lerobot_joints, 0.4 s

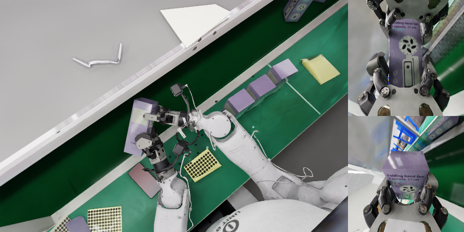R joints -83 -90 85 -100 -26 -8 40, 497 -33 217, 73 68 -4, 31 -39 -87, 81. L joints 80 -85 -44 -78 158 43 -20, 454 6 187, 93 -21 31, 17 -49 -86, 88. Camera 254 38 919, 25 -19 -95, -61 -80 0
{"right_j1.pos": -82.7, "right_j2.pos": -90.4, "right_j3.pos": 84.7, "right_j4.pos": -100.2, "right_j5.pos": -26.2, "right_j6.pos": -7.7, "right_j7.pos": 39.6, "right_grip.pos": 67, "left_j1.pos": 80.4, "left_j2.pos": -85.3, "left_j3.pos": -43.9, "left_j4.pos": -78.0, "left_j5.pos": 157.8, "left_j6.pos": 43.3, "left_j7.pos": -19.9, "left_grip.pos": 73}

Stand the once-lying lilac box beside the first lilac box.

{"right_j1.pos": -82.6, "right_j2.pos": -90.5, "right_j3.pos": 84.5, "right_j4.pos": -100.1, "right_j5.pos": -26.6, "right_j6.pos": -7.5, "right_j7.pos": 39.3, "right_grip.pos": 34, "left_j1.pos": 80.4, "left_j2.pos": -85.4, "left_j3.pos": -43.9, "left_j4.pos": -77.9, "left_j5.pos": 157.8, "left_j6.pos": 43.2, "left_j7.pos": -20.0, "left_grip.pos": 100}
